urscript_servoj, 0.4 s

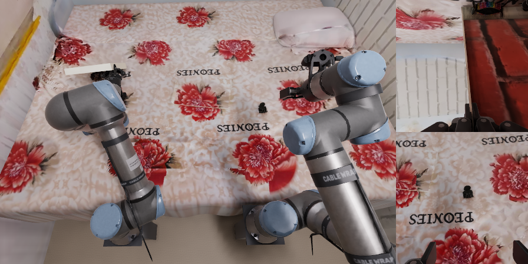R joints -73 -54 -111 -79 81 15, 375 -373 417, 46 -3 -89, -2 -100 2, 88. L joints -67 -136 -106 58 76 -179, 772 426 195, 98 17 -7, -17 99 0, 4. Camera -85 -23 999, 49 0 -87, -1 -100 -1
servoj([-1.2748, -0.9477, -1.9375, -1.3705, 1.4150, 0.2662]) # right
rq_move(0) # right
servoj([-1.1615, -2.3752, -1.8521, 1.0113, 1.3265, -3.1238]) # left
rq_move(243) # left

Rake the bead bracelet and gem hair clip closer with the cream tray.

servoj([-1.1379, -2.3279, -1.9674, 1.0835, 1.3017, -3.1208]) # left
rq_move(255) # left
